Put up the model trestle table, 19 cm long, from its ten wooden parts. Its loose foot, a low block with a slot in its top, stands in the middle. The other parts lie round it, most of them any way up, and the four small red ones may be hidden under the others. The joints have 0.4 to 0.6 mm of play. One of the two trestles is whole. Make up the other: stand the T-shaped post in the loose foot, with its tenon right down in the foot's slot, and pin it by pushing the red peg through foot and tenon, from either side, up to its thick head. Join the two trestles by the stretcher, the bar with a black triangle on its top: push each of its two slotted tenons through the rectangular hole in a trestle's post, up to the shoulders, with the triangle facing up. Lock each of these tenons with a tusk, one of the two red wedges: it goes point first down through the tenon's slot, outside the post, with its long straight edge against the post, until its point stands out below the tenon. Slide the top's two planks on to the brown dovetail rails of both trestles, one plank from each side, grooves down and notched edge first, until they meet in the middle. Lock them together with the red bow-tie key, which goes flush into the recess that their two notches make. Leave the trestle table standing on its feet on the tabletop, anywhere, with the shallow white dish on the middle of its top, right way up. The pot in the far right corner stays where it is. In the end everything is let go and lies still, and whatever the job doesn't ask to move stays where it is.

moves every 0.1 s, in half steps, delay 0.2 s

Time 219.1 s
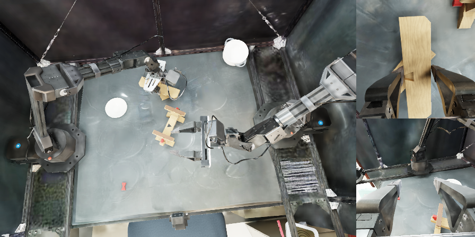C571 R493659284400509501502504600054 L481718357522597490464499407045

R509502550514488484500 L482412483514516490490
R509502552515488482500 L481408479514518488490
R507502537510492487500 L488430486511512491490
R507502537508492489500 L484434486511514491490
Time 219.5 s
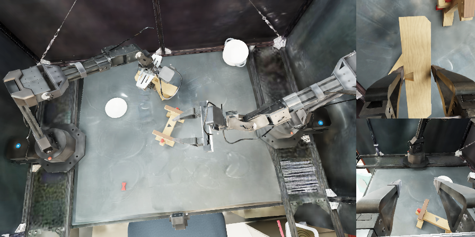C571 R495659293402520495494493600054 L478704355526596494457506410045

R507502539510488487500 L482426481513518492490
R507502553514488486500 L479412479514520490490
R503496537509492491500 L486436484511514491490
R503498535510490489500 L484440482511514491490
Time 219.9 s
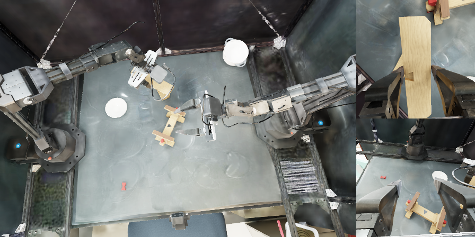C571 R497661300405529491486486598054 L475693352530595497448514415045

R504504541512484488500 L481434477513518492490
R505506553512484486500 L481424475516522490490
R504508559506482485500 L478422473517526490490
R506516559507478481500 L476422470519528491490
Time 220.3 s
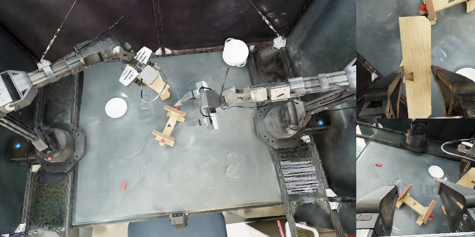C571 R499664307409538486476477594054 L472682349535594501441523423045

R503516549504482484500 L482440473515522494490
R505522551502480484500 L482446471515526496490
R505530553500472482500 L480450467516532498490
R502520545496480487500 L485462476512524498490
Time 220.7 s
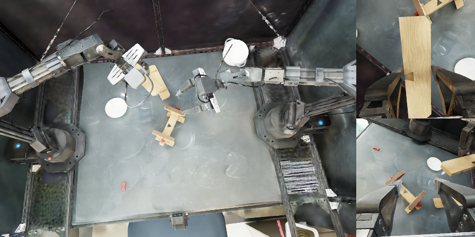C571 R501668317416549478462475589054 L468670344539592504430533436045

R504522547491478489500 L488472472512526500490
R506530545489470488500 L486478468512532502490
R502520541489480492500 L489484474508522501490
R502522543485478494500 L491496475507524505490
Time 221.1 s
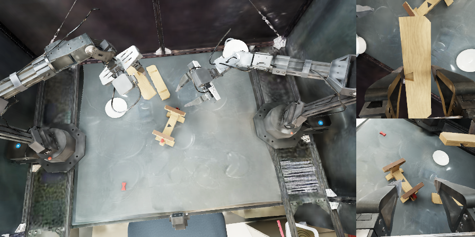C571 R502674325426557465446478581054 L466664339541591504420538453045

R500530540483470494500 L490504470509532509490
R503538551477466495500 L493516463506540513490
R507538553472466498500 L493526463504540515490
R507536549469466504500 L497544465501538518490
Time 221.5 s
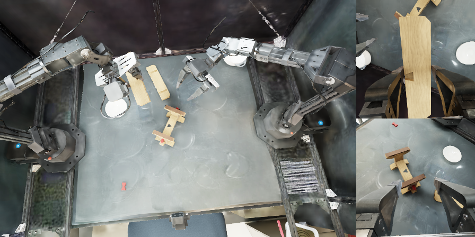C571 R504681333437559450431487571054 L464663334538592502412537471045

R506534547469468506500 L499558465499538520490
R504536543468470510500 L503572466494538525490
R504534541468470512500 L504578470494536525490
R500534530472476512500 L506584473492534527490
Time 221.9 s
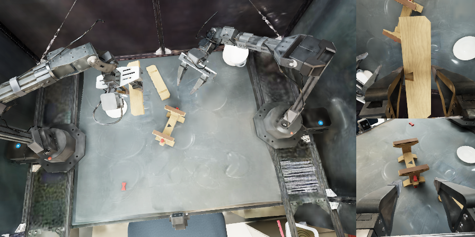C571 R506690341450550429417497556054 L463669328529596495404529496045

R496536518476480513500 L506588475490534527490
R495518509484488510500 L502564482493522521490
R491522491491494509500 L504562482491520519490
R487526480493498507500 L507572481491524521490
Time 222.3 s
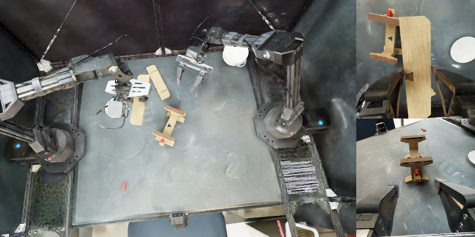C571 R507699345460536416410501543054 L464682324513598487402515515045

R485526478495498505500 L508564485491520519490
R484530468495498503500 L514556486492518517490
R485532466 L516550486494516513490
R487530466 L518546484494514511490
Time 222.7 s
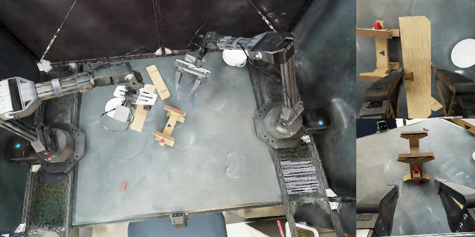C571 R505705343462534414409499541054 L465693321500598481404505527045

R489516476 L514532490497510508490
R491512479 L513524494497506506490
R492510483 L515518496497504504490
R492508483 L515514494497504504490
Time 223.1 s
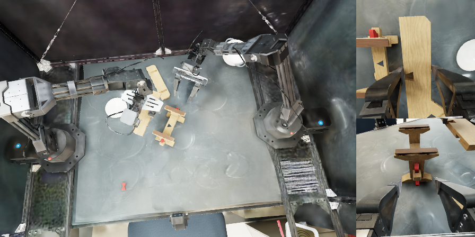C571 R503712339462533414408499540054 L467700319492597478406500534045

R492506483 L513512494
R492504483 L513510494
R494500485 L513508496498504502490
R494500487 L513506496
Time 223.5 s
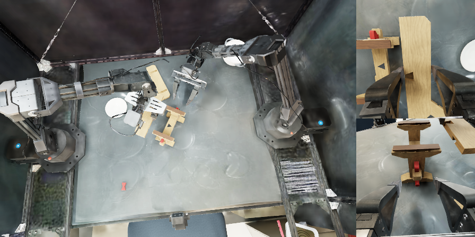C571 R502715337462533414408499540054 L469702318490597478407499536045

R494500487 L515504496
R496500487 L511504495
R497496490 L508502497
R497492494 L506500499
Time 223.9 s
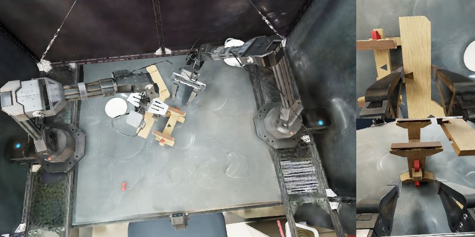C571 R502717336462533414408499540054 L470703317489597477407498537045

R497490495 L504500501
R497490495
R499490496
R501492496
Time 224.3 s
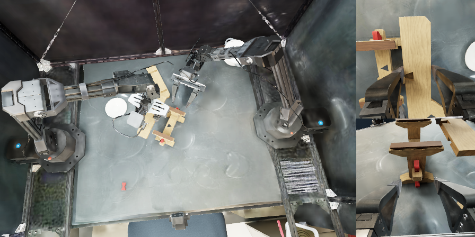C571 R501717335461533414409499541054 L471704317489597477407498537045

R498494498
R500494500
R500496500
hold
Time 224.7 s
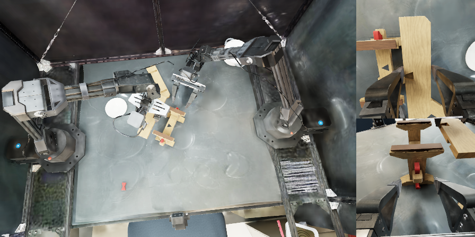C571 R501716334461532413409499541054 L471704317489597477407499537045

hold
hold
hold
R498496502
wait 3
R499500496
R495502493
R492508483
R487510474
R488514470500502500500
R490514470
R493512477
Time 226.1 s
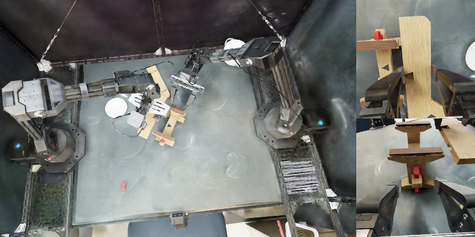C571 R499717332461532414409498541054 L471704317489597477407499537045

R494510483
R494508485
R494510485
R496510485
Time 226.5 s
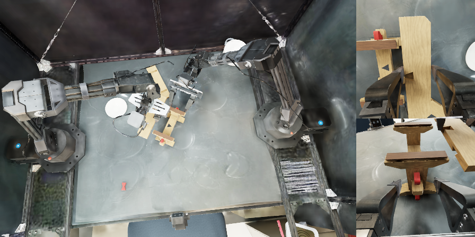C571 R498718328460531414409498542054 L471704317489597477407499537045

R498512486
R499510490
R499510494
R501508496
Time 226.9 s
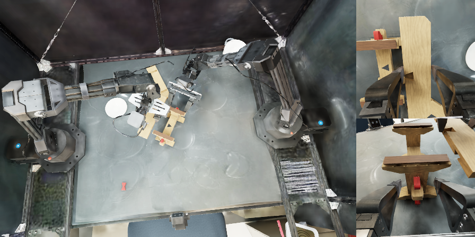C571 R497718326460531414409498542054 L471704317489597477407499537045

R502508498
R502508498
R502508498
R500508498
R502508498
R503508496
R502506498
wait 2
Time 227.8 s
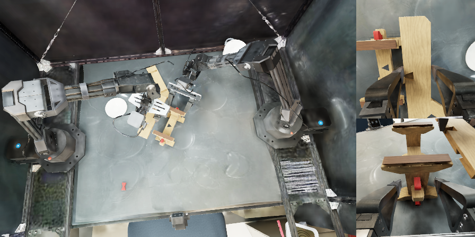C571 R497719325460532414409498542054 L471704317489597477407498537045

hold
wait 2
R500500500502500500460
R500498502502500502460
R500498500500500500460
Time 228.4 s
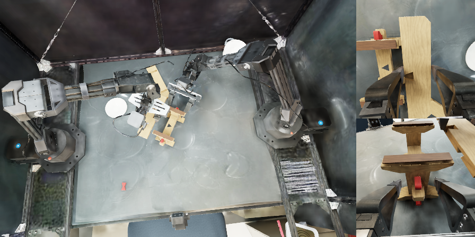C571 R497719325460532414409498542047 L471704317489597477407498537045

R500498502500500500467
R500500500500500500467
R500498500502500502467
hold
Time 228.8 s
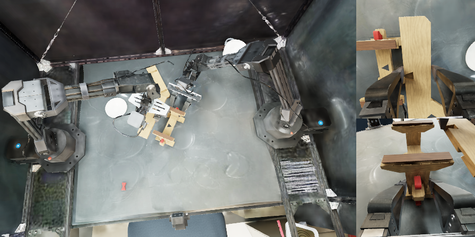C571 R497720325460532414409498542034 L471704317489597477407498537045

hold
hold
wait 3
L502500500
L502502500502500502490
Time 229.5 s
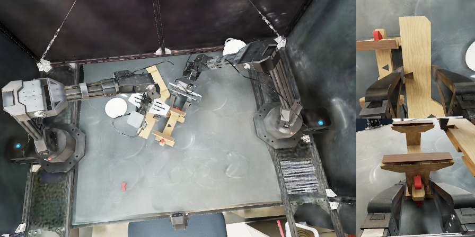C571 R497720325460532414409498542034 L471704317489597477407498537045

L506502499
L510502501
L508502501502500502490
L506502501
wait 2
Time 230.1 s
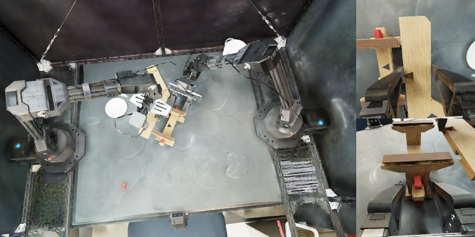C571 R497720325460532414409498542034 L472704317488597478407497537045

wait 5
L502500498
L505500497
L506500497
L507498495502500502490
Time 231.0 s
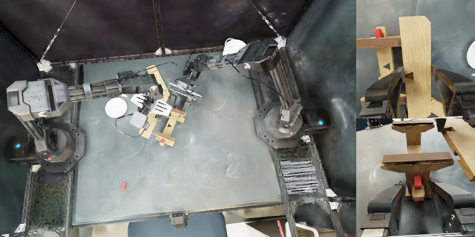C571 R497720325460532414409497542034 L473704317488597478407497537045

L504498499
hold
hold
hold
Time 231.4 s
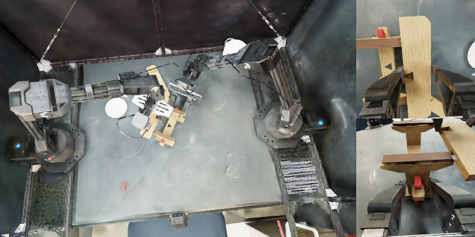C571 R497720325460532414409497542034 L474704317487597479407496537045

hold
L500502500
L500504500
L504506499
L504506499
L506504497
L506504497
L506504499
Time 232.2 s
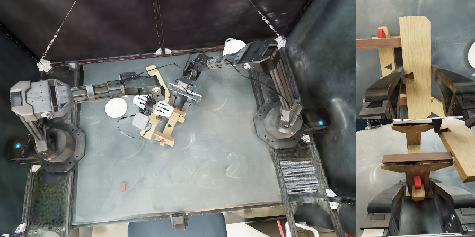C571 R497720325460532414409497542034 L474704317486597479407495537045

L506504499
L504504499
L504506499
L504506499
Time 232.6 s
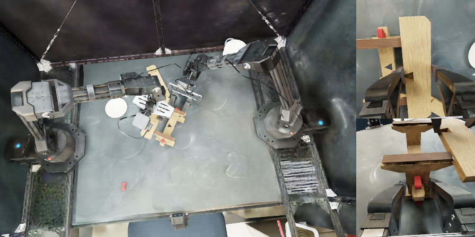C571 R497720325460532414409498542034 L474704316486597479407495537045

L504506499
L504506499
L504506499
L504504499
L504506499
L504504499
L502506498
L504504499
L502504500
L498504502
L498502500
L498504498501500496490
L500504498
L499504496
L499504494
L499504494
L501504494
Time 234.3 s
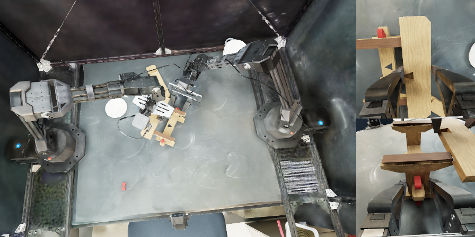C571 R497720325460532414409498542034 L474704316487597479407496537045

L501502490
L501504494
L501504494
L503504496
L504504499
L506506497
L509504493
L514504490
L520504489
L518504488
L500500500500500500490
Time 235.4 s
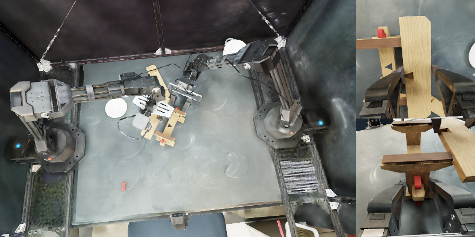C571 R497720325460532414409497541034 L474704316487597479407495537045

L500500500
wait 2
L498500502
L495502503
L492500503
L487500506500500498490
L483498508
L479496509
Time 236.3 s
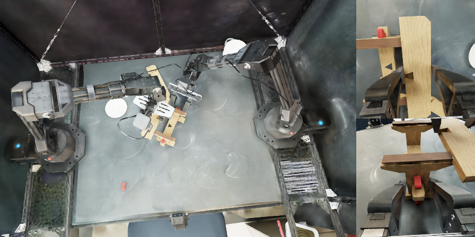C571 R497720325460532414409497541034 L475704316487597479407495537045

L483494508
L489494507
L493492505
L495492503
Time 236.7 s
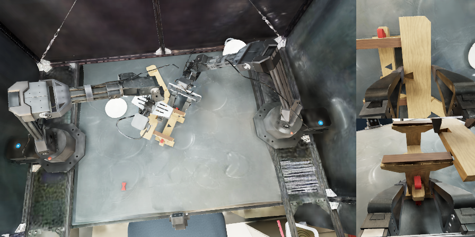C571 R496719325459532414409497542034 L474704316487597479407496537045

L495494503
L495494503
L494494503
L495494503
L495494503
L495494505
L495494505
L497494504
L497496504
L497496504
L499496504
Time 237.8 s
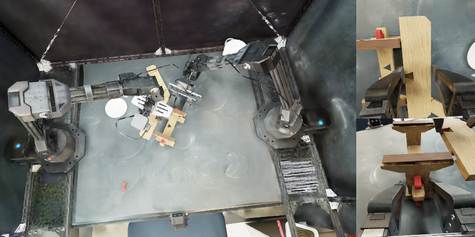C571 R497719325460532414409497541034 L473704316487597479407495537045

hold
hold
hold
hold
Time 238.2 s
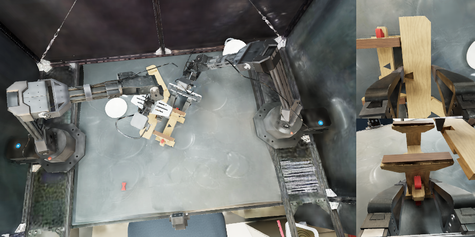C571 R497719325460532414409497542034 L473704317487597479407496537045

hold
L502502498
L505502497
L506504497498502498490
L506504497
L507504495
L505502497
L504504499
L505502497
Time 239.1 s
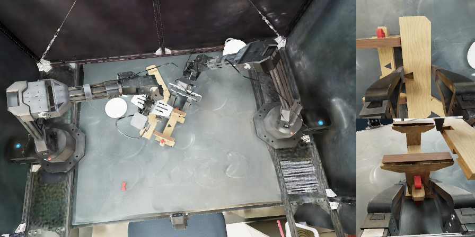C571 R497719325460532414409497542034 L474703317488597479407497537045

L502502498
L504502499
L502504498
L500504498
L500504498
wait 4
L500502500
L500504500
L504506499
L506508497
L506504497
L507504495
L507504495
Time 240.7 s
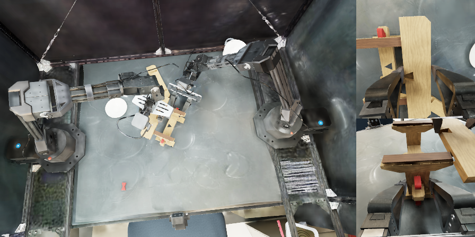C571 R497720325460532414409497542034 L474704317488597479407497537045

L507504495
L505504495
L507504495
L505504495
L506504497
L505504495
L507504495
L502502498
L498502500
hold
L498502498
L498502498
L498502498
L501502496
L501504496
L499504494
L501502494
L501502494
L501502494
L503502496
L504502499
L504502499
L504502499
L509502495
L513502492
L518502488
L522502487
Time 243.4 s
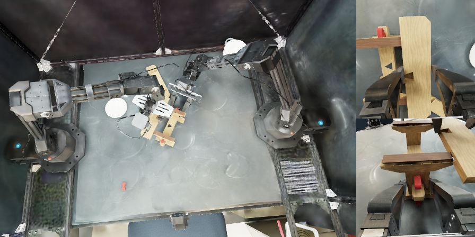C571 R497720325460532414409497542034 L474704317488597479407497538046

L522502485
L526502485
R496500501 L500500500500500500490
R496500499 L500500500
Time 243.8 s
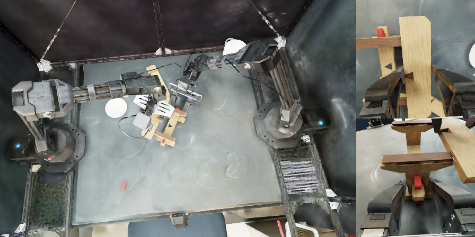C571 R497720325461532414409497541034 L475704317486597478407495537045

R494500501
R496500501
R496500501 L498500502
R494500499 L495500503
R496500501 L491500505
R496500501 L487500504501500496490
R496500501 L483498506
R496500501 L483494506
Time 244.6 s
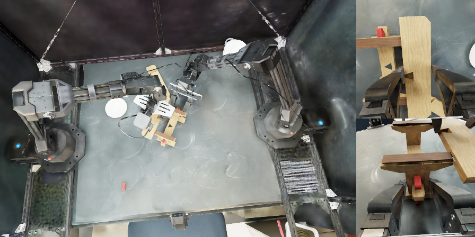C571 R497720325461532414409498541034 L475704317487597478407496537045

L487494504
L492494501
L496492499
L498492498
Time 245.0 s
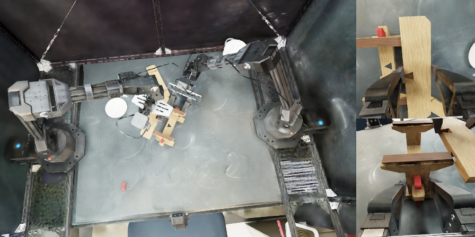C571 R497719325459532414409497542034 L474704317488597478407497537045

L498494498
L498494500
L498494500
L498494502
L498494500
L498494500
L498494500
L498494500
L500496500
L500496502
L500496500
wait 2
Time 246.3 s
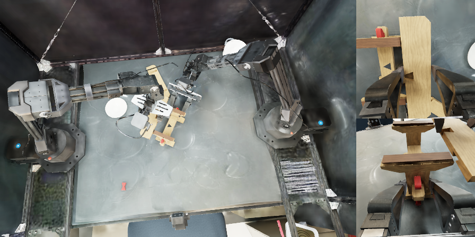C571 R497719325460532414409497542034 L473704317488597478407496537045

hold
hold
L502500500
L502498498
L504498499500502498490
L506498499
L506500499
L504498499
L504500499
L505498497
L505500497
L505498497
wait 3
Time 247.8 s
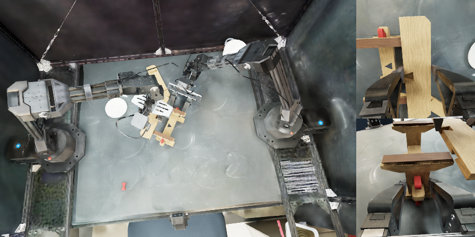C571 R497719325460532414409497542034 L474704317488597479407497537045

hold
L500502500
L502504500
L504506499
L504510499
L506510499
L506510497
L506510497
L504512499
L504512499
L505512497
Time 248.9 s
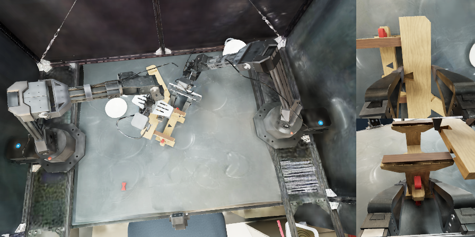C571 R497719325460532414409497541034 L475703316489597479407498538045

L502510498
L502510498
L502510498
L502510498
L498506502
L493500505
L489502507
L485500508
L481502507
L477500509499498504490
L481500507
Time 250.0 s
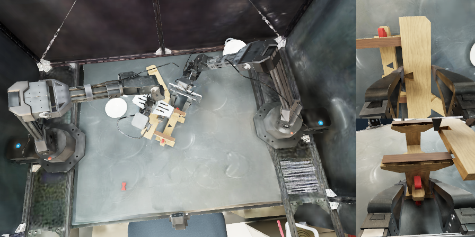C571 R497719325460532414409497541034 L475703317489597479408498538045

L483502506
L487500504
L490500503
L492500503
L490502503
L489500505
L489502505
L489500505
L489502505
L492502503
L494500503
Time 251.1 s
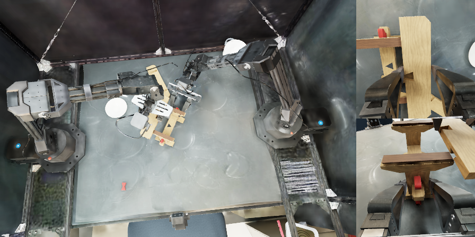C571 R497719325459532414409497542034 L474703317488597479408497538045

L494500503
L495500503
L497500504
hold
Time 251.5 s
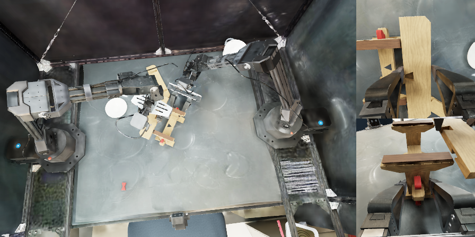C571 R497719325460532414409497542034 L473704316487597479407496538045

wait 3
L500498502
L501496504
L501498504
L501498504
L504496503
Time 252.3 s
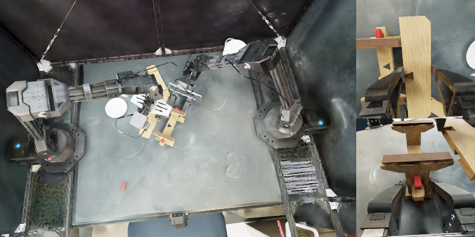C571 R497719325460532414409497542034 L473704317487597479407496537045

L504498503
L504496501
L504496503
L504496501
L504496501
L504498501
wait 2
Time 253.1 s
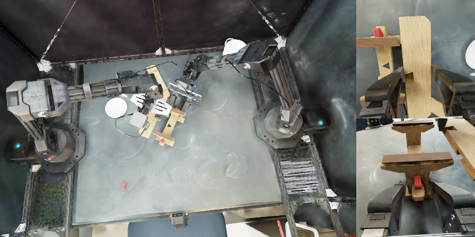C571 R497719325460532414409497542034 L473703318487597479407496537045

hold
L503502496
L505502497
L507502493
L509504491
L507506491
L505508491498502502490
L504510488
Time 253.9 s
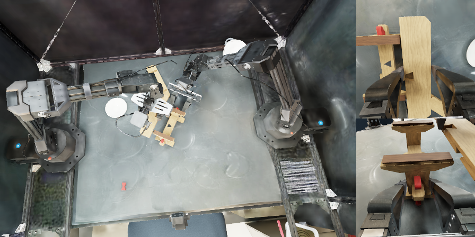C571 R497719325460532414409497542034 L474702318489597479407497537045

L501510490
L501510490
L501508490
L501508490
L501508492
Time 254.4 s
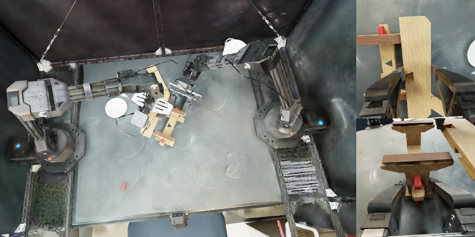C571 R497719325460532414409497542034 L474703318489597479407497537045

L501504496
L501502496
hold
hold
